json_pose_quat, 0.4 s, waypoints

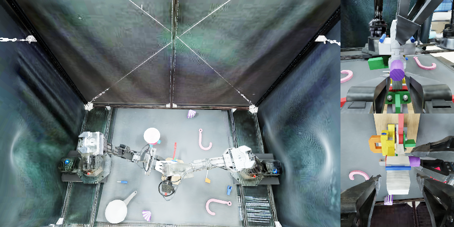R -21 -10 195, 23 -9 -97, 21 98 -4, 52. L -9 21 133, -22 -98 -1, -98 22 0, 19. Camera -219 16 1240, 44 -1 -90, 1 -100 1
{"right": {"position": [-0.021, -0.010, 0.195], "rotation": [0.122, 0.101, 0.987, -0.033], "gripper": 0.052}, "left": {"position": [-0.009, 0.021, 0.133], "rotation": [0.548, 0.445, -0.555, 0.439], "gripper": 0.019}}

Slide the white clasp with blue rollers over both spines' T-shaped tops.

{"right": {"position": [-0.018, -0.011, 0.193], "rotation": [0.122, 0.106, 0.986, -0.038], "gripper": 0.053}, "left": {"position": [-0.007, 0.022, 0.132], "rotation": [0.547, 0.446, -0.556, 0.439], "gripper": 0.035}}
